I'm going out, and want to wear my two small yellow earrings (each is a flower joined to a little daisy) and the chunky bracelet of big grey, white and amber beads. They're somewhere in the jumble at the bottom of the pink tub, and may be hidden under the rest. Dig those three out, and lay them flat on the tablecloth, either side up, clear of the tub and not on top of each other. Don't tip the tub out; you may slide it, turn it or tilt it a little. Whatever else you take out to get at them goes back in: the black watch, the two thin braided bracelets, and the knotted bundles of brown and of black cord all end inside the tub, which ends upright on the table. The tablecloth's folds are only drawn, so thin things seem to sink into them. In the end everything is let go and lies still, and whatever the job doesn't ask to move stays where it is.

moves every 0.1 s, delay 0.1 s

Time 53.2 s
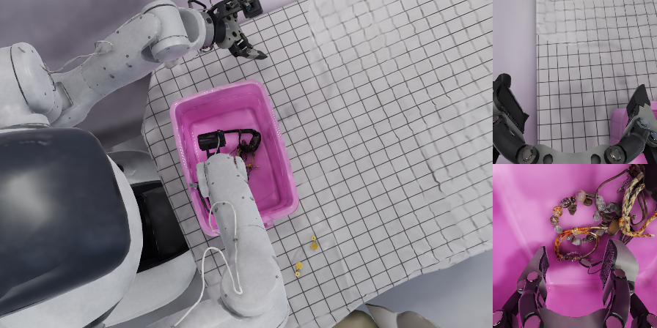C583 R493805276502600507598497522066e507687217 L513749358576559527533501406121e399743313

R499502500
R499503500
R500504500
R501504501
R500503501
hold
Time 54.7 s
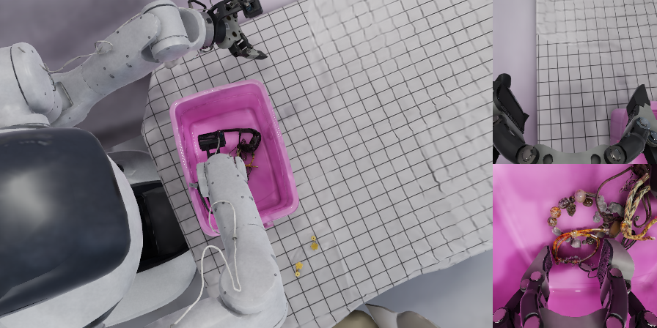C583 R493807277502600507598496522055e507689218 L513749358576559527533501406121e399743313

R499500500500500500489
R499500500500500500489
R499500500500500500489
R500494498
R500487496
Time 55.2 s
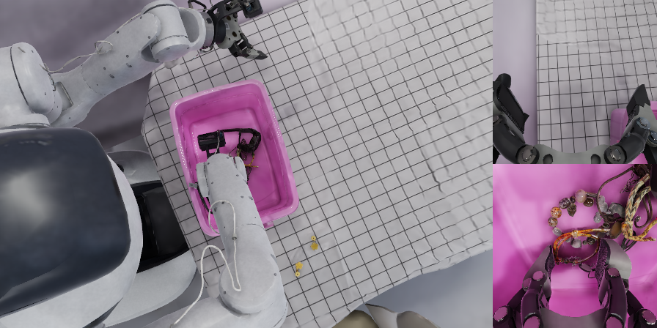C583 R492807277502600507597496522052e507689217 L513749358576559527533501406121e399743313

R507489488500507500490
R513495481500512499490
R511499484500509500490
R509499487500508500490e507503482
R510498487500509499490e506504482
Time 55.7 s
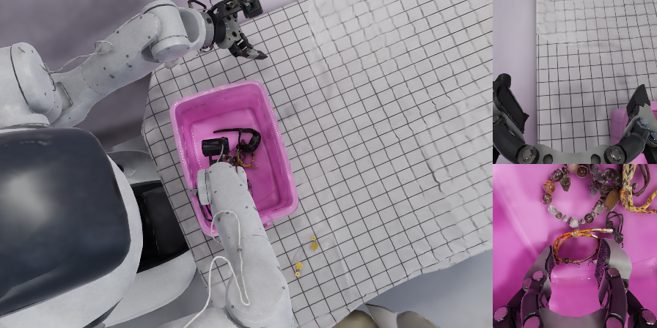C583 R493804271502600507599497513052e509686213 L513749358576559527533501406121e399743313

R507500486500508500490
R505500488500507501490
R504502492500504501490
R504505496
R503507497
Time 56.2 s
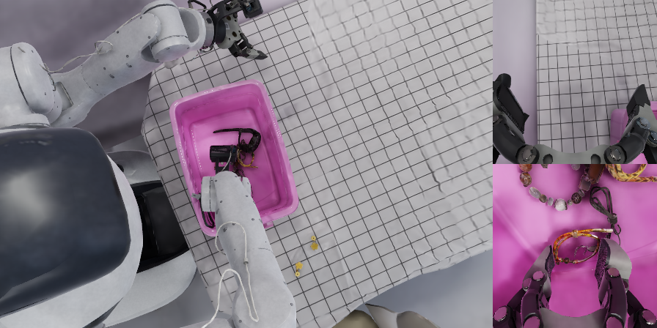C583 R495805266503600507600497502052e511688207 L513749358576559527533501406121e399743313

R505507496
R504507497
R504505497500501499514
R504504496499501499514
R504504496499501499511
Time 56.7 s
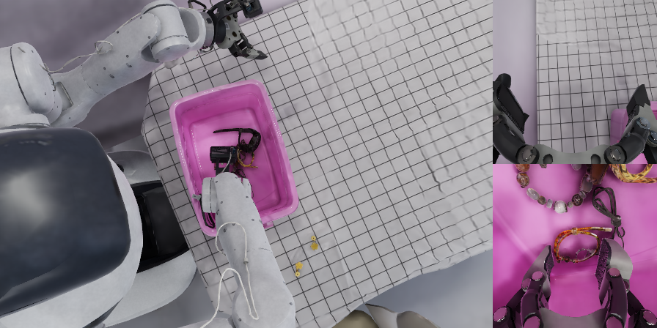C583 R495806266503600508600497502058e511689207 L513749358576559527533501406121e399743313

R505504496
R506503495
R506503495
R506503495
R506503495
R506503495
R506503495
R506503495
R506503495
R506503495
R506503495
R506503495
R506492495
R505481494
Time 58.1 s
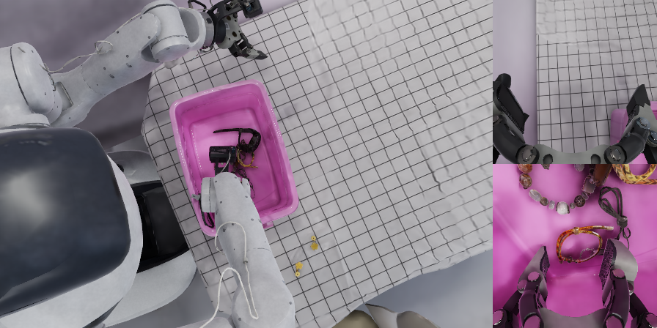C583 R495806266503600507600497502064e511689207 L513749358576559527533501406121e399743313

R504483502500509500510
R503491511501517500510
R501496513500520500506
R499497513500520501500
R497497516501519501500e496518500
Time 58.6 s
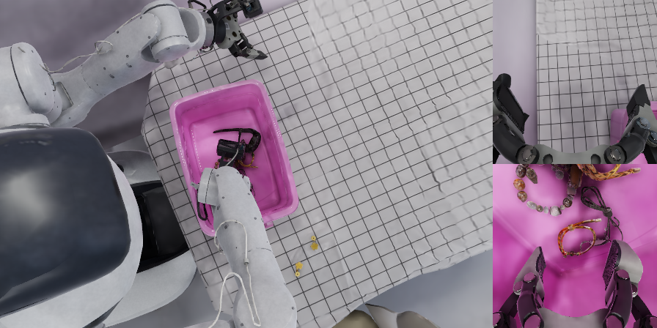C583 R495801269505600506598497479074e511689206 L513749358576559527533501406121e399743313

R497498516501519501500e496519500
R496498515501520501500
R498498514500520501500
R497498510500511501500
R499498509501509501500
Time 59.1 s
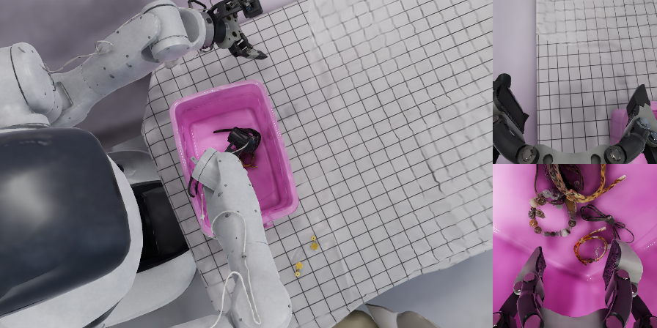C583 R494800276506600505585498448074e509697208 L513749358576559527533501406121e399743313

R500498509500512500500
R499498510500512500500
R498499507501507501500
R499499506501506501500
R501499506500509500500
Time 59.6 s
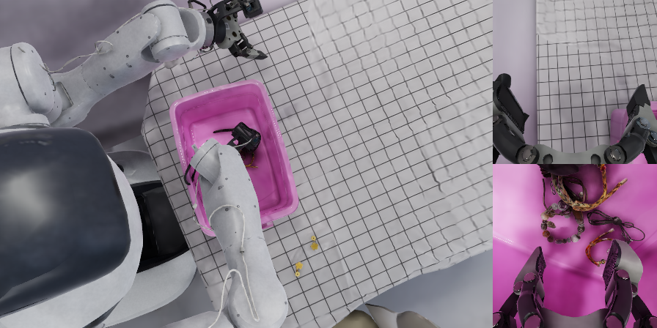C583 R493799280505600504576499435074e507701209 L513749358576559527533501406121e399743313

R501498507500510500500
R498498508500510501500
R499499506500506500500
R502499503
R504499500
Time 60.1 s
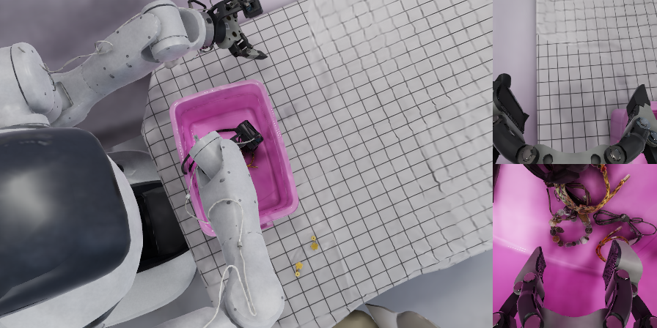C583 R492799283505600504566499425074e506702211 L513749358576559527533501406121e399743313

R504499500
R504499500
R503499500
hold
hold
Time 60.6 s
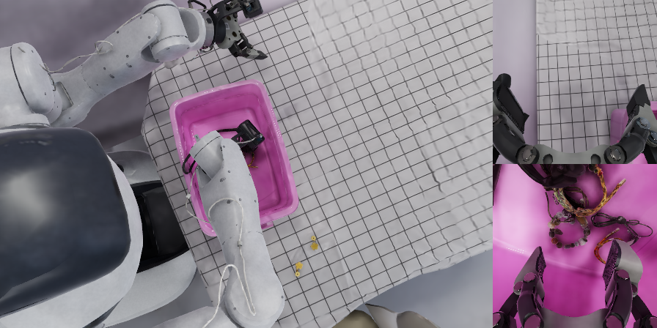C583 R493799283506600504566499425074e506701212 L513749358576559527533501406121e399743313

hold
R499501502500508501500
R498503504500516502500
R503503506500518500500
R502503506499517500500
R500510505499513500500e494498513
R500515505500510500500
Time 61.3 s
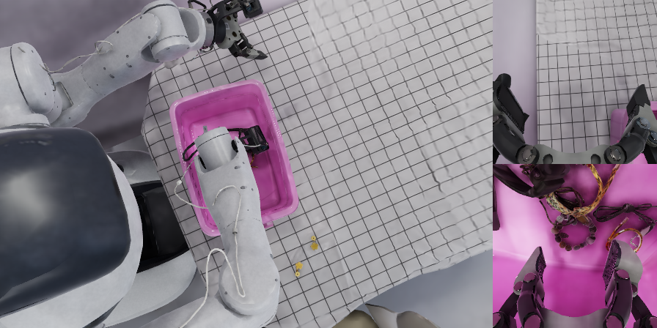C583 R491801285503600502542500409074e505695218 L513749358576559527533501406121e399743313

R498515502500505500500
R496513500
R498510501e496493511
R498508500e496490512
R504502501500499498469
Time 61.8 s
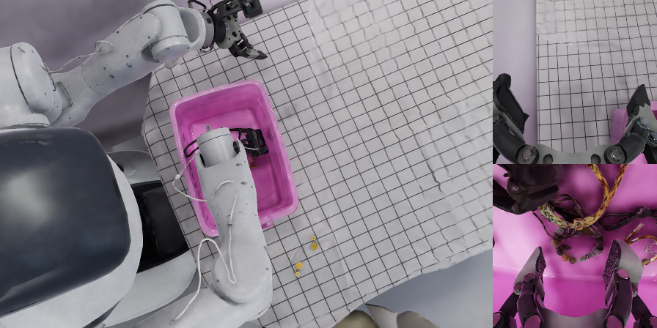C583 R490807285502600501536501407074e502697222 L513749358576559527533501406121e399743313

R502501501500500499469
R501500501500500500480
R500500501501500500486
R500500501501500500486
R500500500500500500486
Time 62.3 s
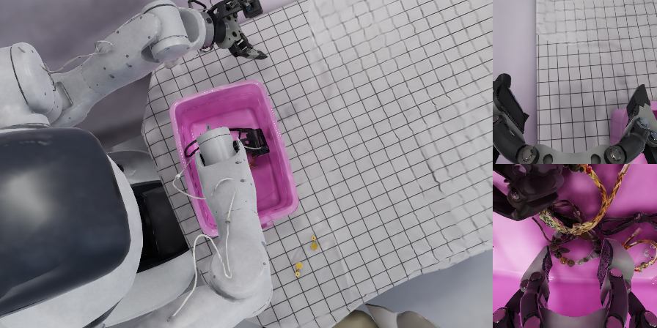C583 R491808285503600501536500407058e502696223 L513749358576559527533501406121e399743313

R494500498
R489500496
R484497496
R486495495e501488504
R492487497e502478506
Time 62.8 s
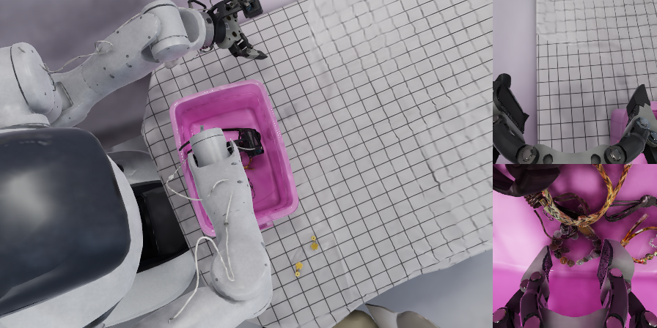C583 R487807284502600501536500407058e502696223 L513749358576559527533501406121e399743313

R501478500
R501485502
R500495501
hold
hold
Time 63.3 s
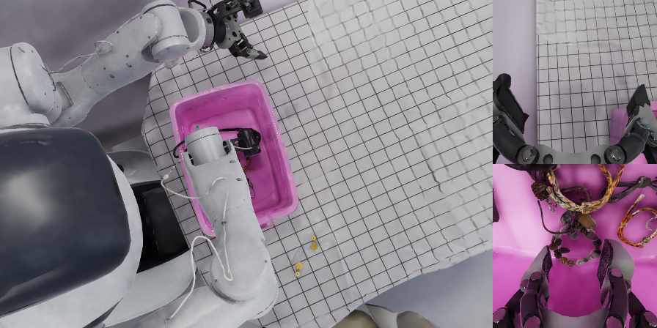C583 R485801284503600501536500407058e503690224 L513749358576559527533501406121e399743313

hold
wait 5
R499496497497498506490
R498492493495497513490
R503490495495497513490
R501490494494496513490e494485512
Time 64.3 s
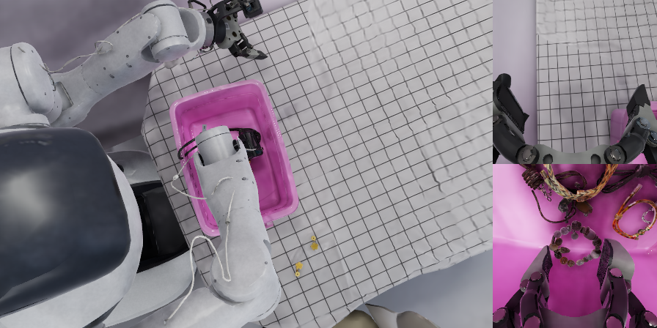C583 R484799281489599496539501408058e503687224 L513749358576559527533501406121e399743313

R501495498497497507490e494490510
R504499502
R499500502
R498500502
R498500502
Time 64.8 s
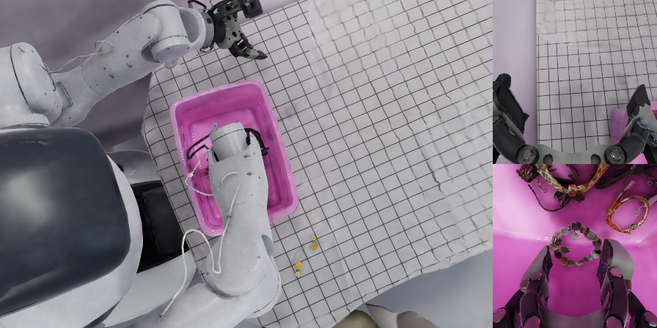C583 R485797280481598492541501409058e502683226 L513749358576559527533501406121e399743313

hold
hold
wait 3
R500479500503500493490
R501458500507500485490
R500445500508498486490
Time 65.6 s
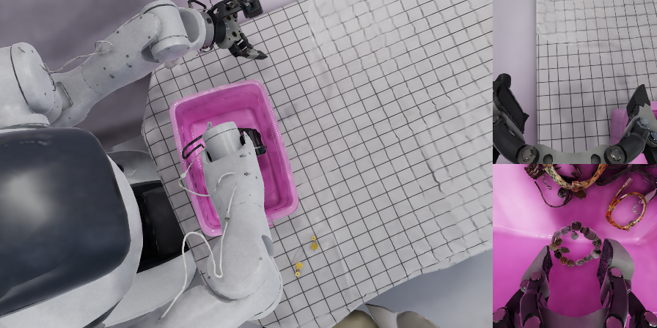C583 R485792281489599495541500409058e503679225 L513749358576559527533501406121e399743313

R502445499506497488490
R503443499504494493490e497448490
R502441499502491499490e491441492
R512445487500490498490
R516451476501491498490
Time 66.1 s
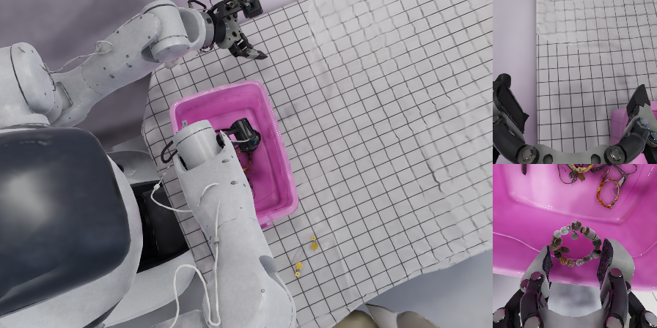C583 R484765280501600501551501414058e504657217 L513749358576559527533501406121e399743313

R519470469501493499490
R519485468501495499490e493468473
R517494464500496500490e491471477
R513495475
R513497476499499499490
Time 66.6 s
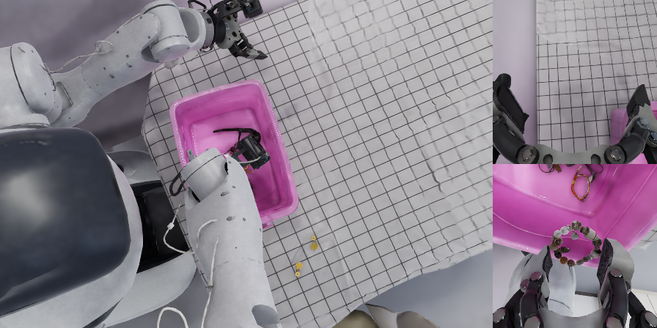C583 R492754265502600503562501421058e501640204 L513749358576559527533501406121e399743313

R513498471500497500490e497487479
R516499465500497500490e497487473
R512498476
R510498476500499500490
R513499471501497500490
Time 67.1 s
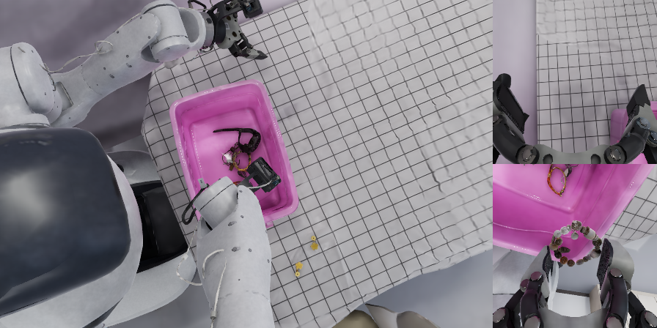C583 R498754252503600502566500425058e500635195 L513749358576559527533501406121e399743313

R515499465500498501490
R510499476
R510499477500499500490
R512499471501496500490
R514499465500497500490e497500465
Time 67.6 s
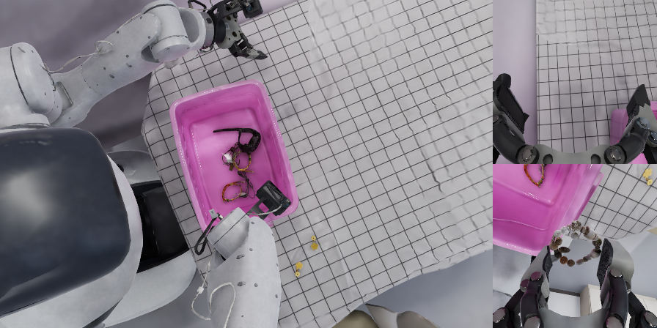C583 R504754238502600502571500430058e499632185 L513749358576559527533501406121e399743313

R510499477e499503473
R508499479501500501490
R511499472501497501490
R514499466501498500490
R509499477
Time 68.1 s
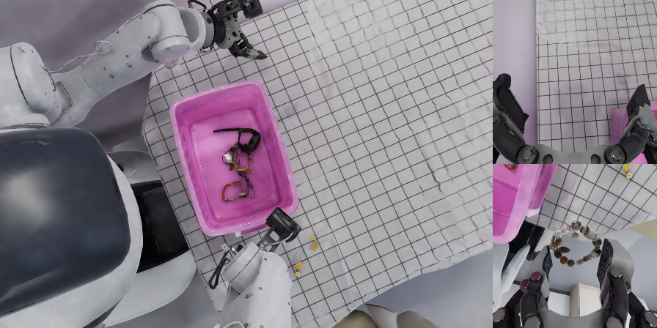C583 R510754224502600502575500434058e497631173 L513749358576559527533501406121e399743313

R508503478500498501490
R511508473500495501490
R515509467501496500490e497509473
R509505479e498508478
R504516489501498500490
